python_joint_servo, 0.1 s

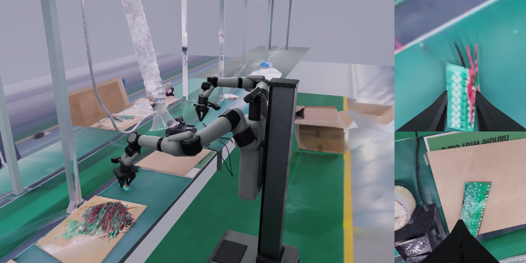R joints -79 77 -55 -115 8 -52 -83, 385 -166 205, 4 19 -98, 16 97 19, 0. L joints -57 56 -45 -82 38 66 -38, 555 370 14, 23 -10 -97, -43 -90 -1, 30. Torso joints 400. Base. Camera -367 1593 830, 38 -86 -34, -92 -40 0
right.servo_j([-1.386, 1.349, -0.966, -2.000, 0.143, -0.914, -1.447])
right.gripper.move(0.000)
left.servo_j([-0.989, 0.986, -0.779, -1.426, 0.667, 1.147, -0.667])
left.gripper.move(0.030)
torso.move(0.400)
base.move(0.000, 0.000, 0.000)

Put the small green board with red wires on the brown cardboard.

left.servo_j([-0.996, 0.987, -0.785, -1.427, 0.666, 1.152, -0.674])
left.gripper.move(0.000)
